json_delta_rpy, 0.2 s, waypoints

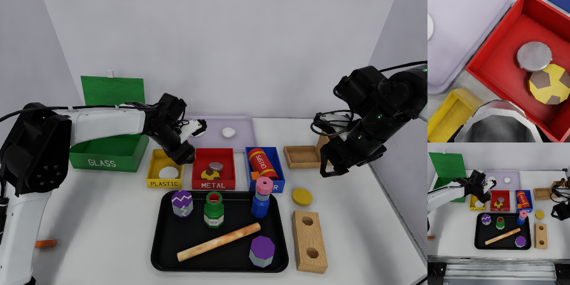R 252 -270 241, 23 12 -96, -45 89 0, 67. L 444 95 91, 37 -34 -86, -78 -61 -10, 57. Camera -169 5 677, 75 0 -66, 1 -100 1

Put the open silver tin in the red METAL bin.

{"right": {"rotation": {"roll": 0.1, "pitch": 0.1, "yaw": -0.1}}, "left": {"position": {"x": 38.3, "y": -42.6, "z": -14.4}, "rotation": {"roll": 8.7, "pitch": -7.8, "yaw": -13.1}, "grip": 0.17}}
